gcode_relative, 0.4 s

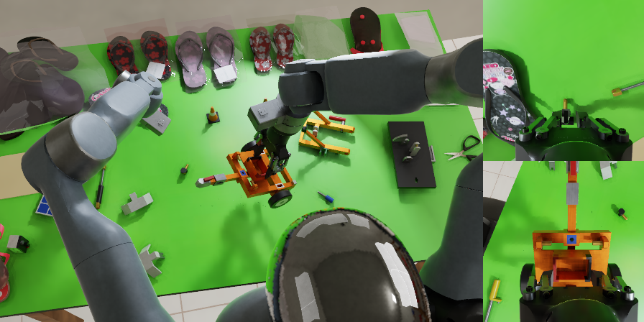R 440 -34 169, -7 25 -97, 97 26 0, 54. L 666 320 55, 27 38 -89, -80 59 1, 22. Camera -38 104 1206, 43 -8 -90, -18 -98 0

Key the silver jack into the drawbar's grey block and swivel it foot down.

T1 G91 G1 X0.0 Y0.0 Z0.0 A0.0 B0.0 C0.0 S13.2
T2 G91 G1 X1.4 Y1.1 Z-1.5 A-0.2 B0.2 C0.1 S0.0
